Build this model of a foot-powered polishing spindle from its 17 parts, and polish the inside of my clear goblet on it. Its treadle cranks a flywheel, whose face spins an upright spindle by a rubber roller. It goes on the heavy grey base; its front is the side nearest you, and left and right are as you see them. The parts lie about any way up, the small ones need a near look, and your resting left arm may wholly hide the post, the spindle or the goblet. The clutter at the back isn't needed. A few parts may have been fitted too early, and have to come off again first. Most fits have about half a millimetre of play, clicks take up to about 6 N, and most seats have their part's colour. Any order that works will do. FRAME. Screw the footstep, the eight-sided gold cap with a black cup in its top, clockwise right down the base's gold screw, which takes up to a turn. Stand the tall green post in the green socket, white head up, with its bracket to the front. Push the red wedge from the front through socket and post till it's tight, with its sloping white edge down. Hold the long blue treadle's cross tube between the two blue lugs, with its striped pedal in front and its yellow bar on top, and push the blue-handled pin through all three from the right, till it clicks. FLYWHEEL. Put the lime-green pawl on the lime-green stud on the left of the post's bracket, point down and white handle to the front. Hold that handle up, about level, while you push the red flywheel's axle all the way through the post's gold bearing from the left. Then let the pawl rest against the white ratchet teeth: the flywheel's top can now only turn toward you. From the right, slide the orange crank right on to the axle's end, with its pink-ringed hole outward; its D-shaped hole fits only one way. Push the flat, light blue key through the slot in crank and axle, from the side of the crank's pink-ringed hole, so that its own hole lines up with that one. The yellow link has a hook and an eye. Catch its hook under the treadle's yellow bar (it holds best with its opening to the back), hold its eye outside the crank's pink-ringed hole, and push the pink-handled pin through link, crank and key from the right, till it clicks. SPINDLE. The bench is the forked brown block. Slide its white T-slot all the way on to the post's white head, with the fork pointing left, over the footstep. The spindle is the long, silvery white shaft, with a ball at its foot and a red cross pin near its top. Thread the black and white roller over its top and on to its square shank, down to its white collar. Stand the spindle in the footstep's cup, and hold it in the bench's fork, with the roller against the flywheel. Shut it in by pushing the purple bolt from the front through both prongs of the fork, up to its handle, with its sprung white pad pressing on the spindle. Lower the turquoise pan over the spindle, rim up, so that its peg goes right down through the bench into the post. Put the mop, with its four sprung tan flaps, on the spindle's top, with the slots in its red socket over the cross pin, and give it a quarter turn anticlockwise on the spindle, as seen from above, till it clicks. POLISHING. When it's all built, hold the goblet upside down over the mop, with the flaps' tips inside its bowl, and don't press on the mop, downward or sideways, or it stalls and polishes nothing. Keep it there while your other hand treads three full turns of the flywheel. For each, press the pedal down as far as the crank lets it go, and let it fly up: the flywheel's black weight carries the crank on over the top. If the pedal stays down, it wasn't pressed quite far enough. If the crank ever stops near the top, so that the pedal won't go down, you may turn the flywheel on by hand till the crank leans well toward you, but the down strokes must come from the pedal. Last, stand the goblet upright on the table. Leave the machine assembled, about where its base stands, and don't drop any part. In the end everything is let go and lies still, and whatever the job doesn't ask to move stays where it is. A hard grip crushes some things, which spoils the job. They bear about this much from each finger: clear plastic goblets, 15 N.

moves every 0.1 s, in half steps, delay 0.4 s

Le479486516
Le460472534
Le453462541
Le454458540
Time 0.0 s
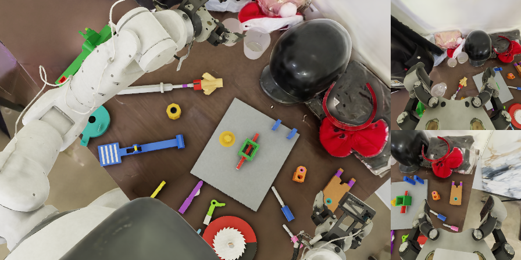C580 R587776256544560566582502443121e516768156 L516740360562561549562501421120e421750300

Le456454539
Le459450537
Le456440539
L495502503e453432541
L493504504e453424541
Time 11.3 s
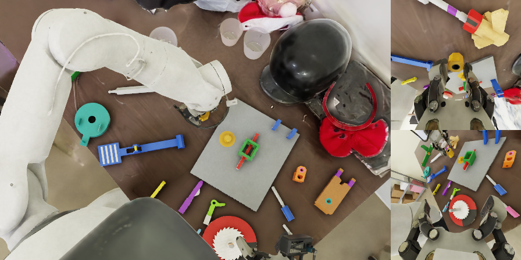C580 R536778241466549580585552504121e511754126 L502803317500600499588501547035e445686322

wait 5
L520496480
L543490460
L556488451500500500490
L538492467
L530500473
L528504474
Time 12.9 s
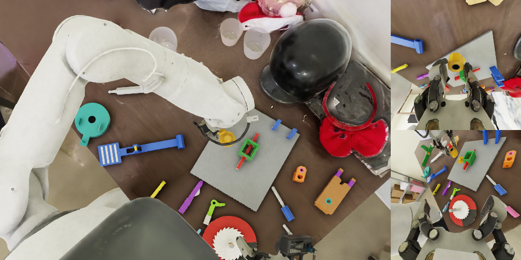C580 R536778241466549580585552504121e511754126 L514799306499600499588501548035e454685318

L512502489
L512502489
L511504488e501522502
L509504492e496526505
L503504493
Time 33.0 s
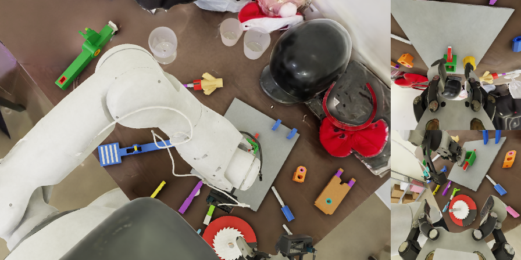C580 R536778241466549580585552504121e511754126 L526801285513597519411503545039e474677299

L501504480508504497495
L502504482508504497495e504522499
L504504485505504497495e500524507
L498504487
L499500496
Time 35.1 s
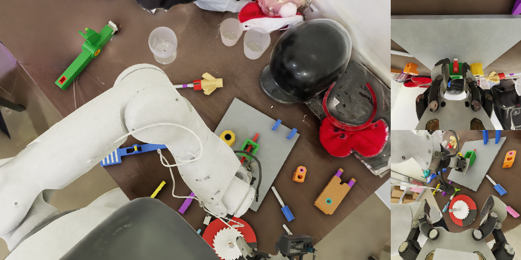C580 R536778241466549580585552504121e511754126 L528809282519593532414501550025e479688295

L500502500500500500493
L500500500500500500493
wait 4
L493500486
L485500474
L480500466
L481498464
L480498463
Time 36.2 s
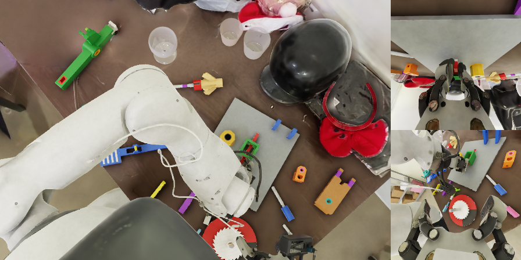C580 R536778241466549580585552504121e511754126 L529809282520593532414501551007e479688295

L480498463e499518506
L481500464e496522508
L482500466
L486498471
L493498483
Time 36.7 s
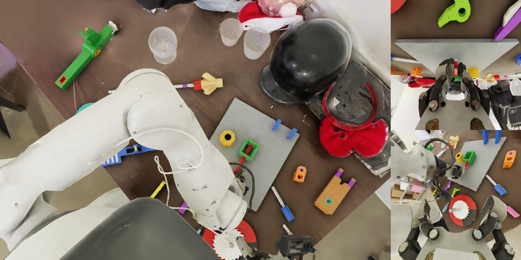C580 R536778241466549580585552504121e511754126 L524809274520592533414500551007e480689293

L496498486e496516508
L494498487e494518509
L491500482
L493498486
L494498484
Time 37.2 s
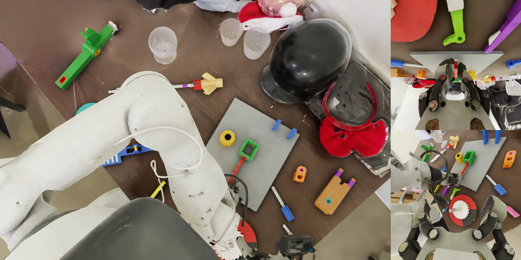C580 R536778241466549580585552504121e511754126 L520809268519593532414500551007e480692294

L494498484
L498498489e496514505
L499498496e496512508
hold
hold
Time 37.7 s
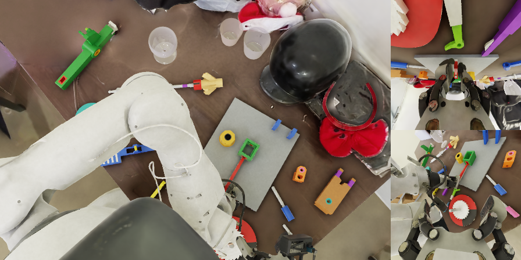C580 R536778241466549580585552504121e511754126 L518809265519593532414500551007e480694294

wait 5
L500504500
L500508500
L500510500498498501493
L499512498
L500508500498498501514
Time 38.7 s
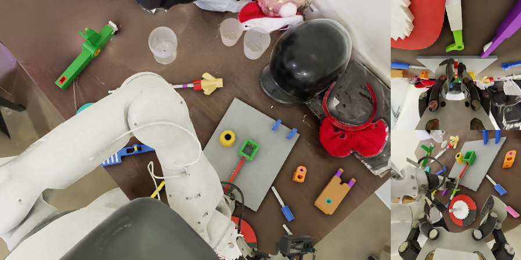C580 R536778241466549580585552504121e511754126 L518809264520593532414501551007e479696295

L500504500500500500511e498510504
L500500500500500500507
hold
hold
hold
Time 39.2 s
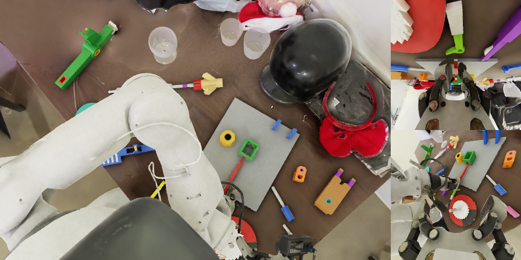C580 R536778241466549580585552504121e511754126 L518811264519593531413501550009e479697295

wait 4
R507498529500494500500 L494476492
R513498556500486500500 L490452485
R513494552499488498500 L497458488
R500500500500500500500 L500500500
R500500500500500500500 L500500500500500500500
R492516496493498504500 L487504506
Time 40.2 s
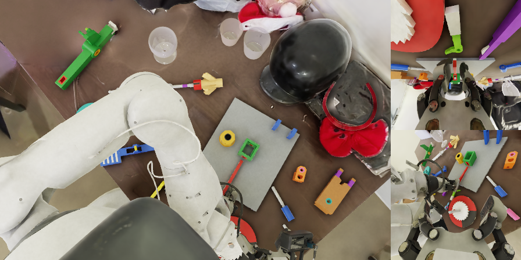C580 R537778243465549580585552505121e514755128 L517809263518593531413500550017e479697296

R498502508 L500494500
L502498503
L502498503
L502498503
hold
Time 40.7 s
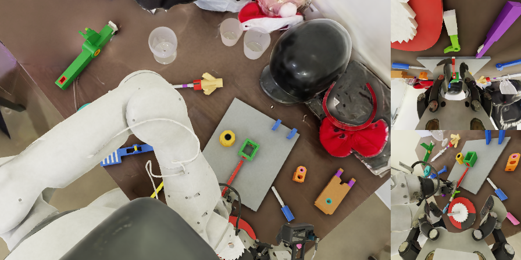C580 R537779245463550578585553506121e518756130 L515807263517594531413499549017e479695296

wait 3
R509488482 L481480486
R518476462 L462462475497500502500
R516484470 L451466499487500506523
R507496488 L450476533484496508523
Re509488489 L448480551482494509514
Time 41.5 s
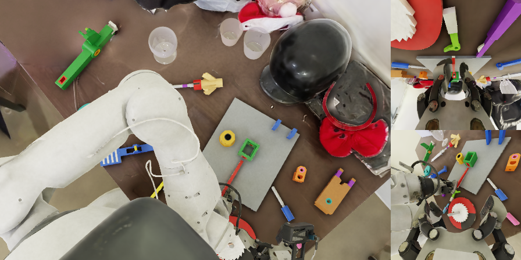C580 R537779245462550578584554507121e519756130 L515806263517593532413499549017e478695297

Re511488488 L463488532488496508500
L462490537490496507500e461464531
L454488543486496507500e447456535
L449484560486494507500
L465490538490496507500
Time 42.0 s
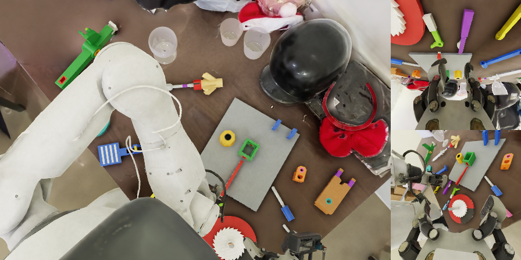C580 R539776241462550578584553507121e520753126 L504799266511597521412500547039e468687307

L463494539492496506500
L456492546489498505500e446460519
L447490557487494506500e439452517
L466490542493496504500
L466494542495496503500
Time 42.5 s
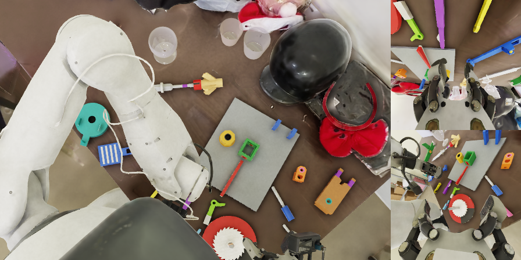C580 R539776240462550578584553507121e520752126 L495797276505599512411500545039e456680315

L456496546491498504500
L448496556491496504500e442466507
L463496539494496502500e469468497
L464496543495498503500
L456496549492500503500
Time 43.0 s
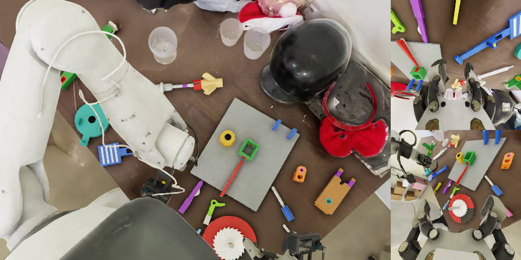C580 R539776240462550578584553507121e520752126 L484795287502600502410501544039e442672320

L452498561492496503500
L467498541494496502500
L467500541496498501500
L457500548494502502500
L450500559495500503500
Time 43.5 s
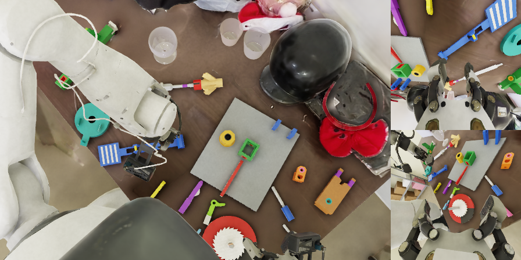C580 R539776240462550578584553507121e520752126 L473794299500600494410502543039e430667321

L467500541
L466502542497500502500
L457502548494504502500
L449502560497502502500
L464502540
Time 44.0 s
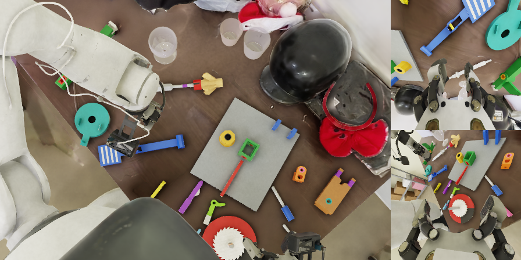C580 R539776240462550578584553507121e520752126 L464793310498599490410503544039e420664321

L464502540497502502500
L457502548496506501500
L446502560497504502500
L462502540
L463502542499504503500
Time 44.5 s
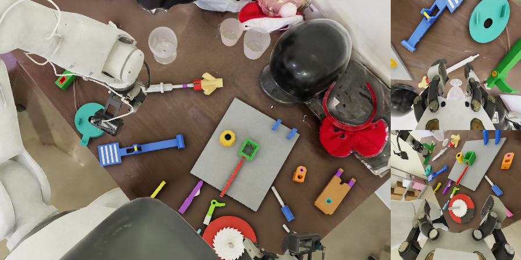C580 R539776240462550578584553507121e520752126 L454794321497599486412504547039e415663320

L456502546498508504500
L446502555498506504500
L461504538
L458504538499504503500
L451502542498510504500
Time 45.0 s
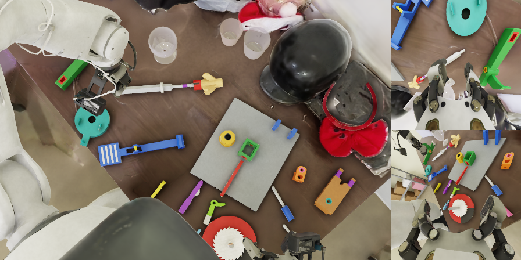C580 R539776240462550578584553507121e520752126 L444794332495598483414504552039e413664320

L445502551499508506500
L459502537501504504500
L465500530499504503500
L466500525498506504500
L467500527
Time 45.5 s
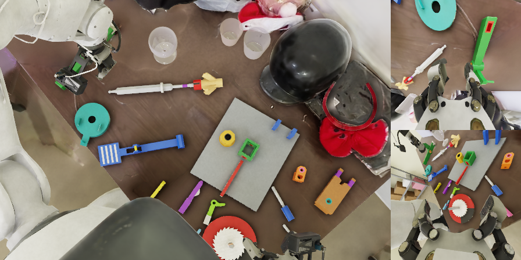C580 R539776240462550578584553507121e520752126 L433794344492598483418503557039e411665321

L474502519499504503500
L478502514
L481500510
L485500510499502503500
L485500510
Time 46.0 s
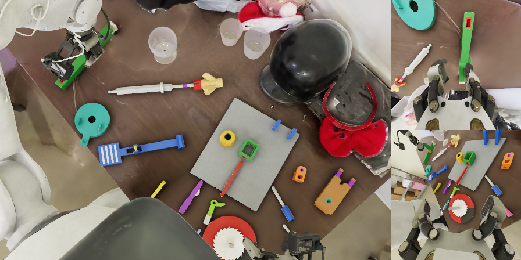C580 R539776240462550578584553507121e520752126 L426794351489598483421502561039e411667321

L487500509
L487500509499502503500
L487502506
L491502501
L494500499
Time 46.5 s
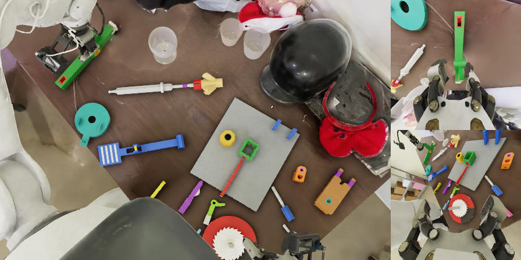C580 R539776240462550578584553507121e520752126 L422794354488598483422501563039e410668322

L494500499
hold
hold
hold
hold
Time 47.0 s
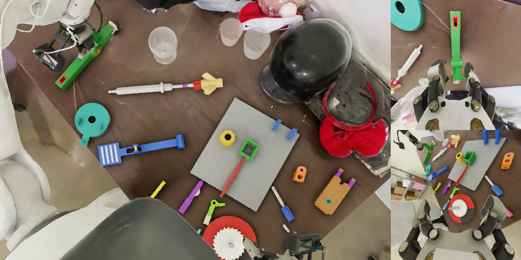C580 R539776240462550578584553507121e520752126 L421794355487598483423500563039e411669322

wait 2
L494528492
L487556484498500501500
L487572480
L488570486
L493544490
L496534491
L498536494
L498528494
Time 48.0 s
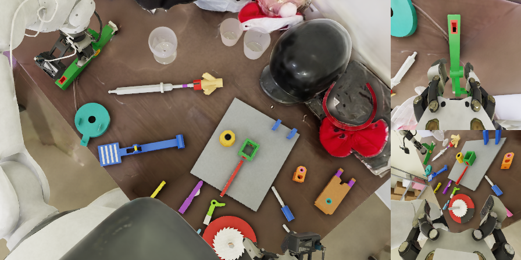C580 R539776240462550578584553507121e520752126 L418804353486597483423500563039e412675324

L501510497500500500461
L506502501500500500461
L504500502500500500474
L504500502500500500475
L504500502502500499475
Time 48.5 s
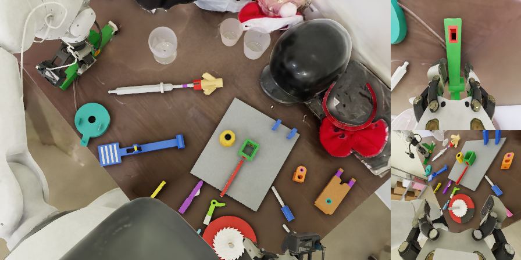C580 R539776240462550578584553507121e520752126 L416813351485597482423500563033e414681326

L504486502
L503470501
L501462502
L500462500
L500476500
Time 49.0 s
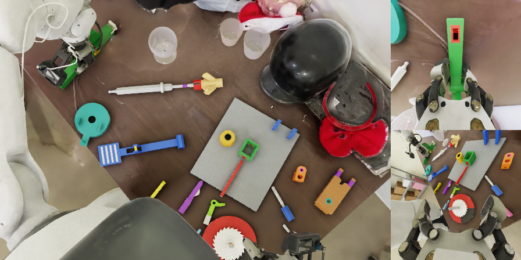C580 R539776240462550578584553507121e520752126 L417812351485597482423500563026e414681326

L498490501
hold
hold
hold
hold
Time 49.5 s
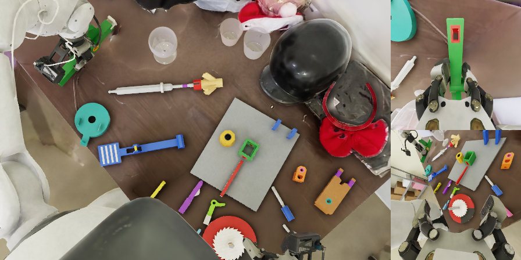C580 R539776240462550578584553507121e521752126 L417805351486597483423500563026e412675324

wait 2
R492490524504494495460 L524484489504504492490
R484478549506488491460 L548468478511506483490
R483470562509486489460 L563460472512506478490
R490478540507490493461 L540472481507504486490
R494476538502488492473 L540474481508506487490
R493470548498484487487 L551470478512506482490
R495460554502484484500 L561466472513506480490
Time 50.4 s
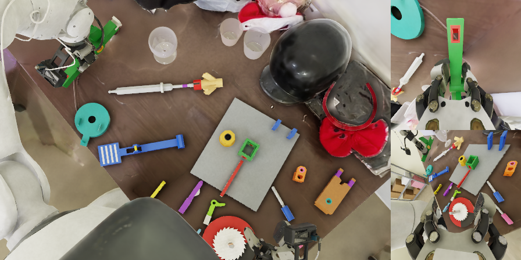C580 R537774246460550577586550512084e524754130 L423801349492599488425502566026e409670322

R499472539501488487500e564488535 L540476481507504486490
R499478532498492489500e564480527 L534482482505504489490
R500480526496492491500 L533484488507504488490
R500478526499492491500 L533484485507504488490
R501482523497494492500 L524488489506504491490
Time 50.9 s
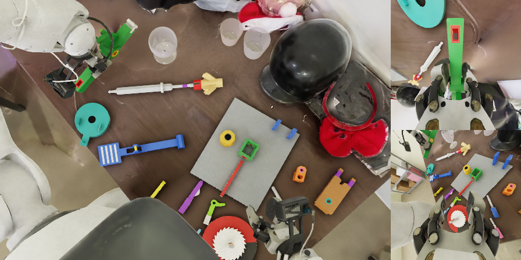C580 R534767257456552573588542523051e536757141 L435794343506600497428506570026e404662318

R501486519498496494500e541480518 L519490490504504495490
R501488516499498496500e542474508 L517492493504502495490
R504494509497498495500 L517492496504502495490
R501492512498496494500 L514492496502502496490
R502490513 L513494494502500496490
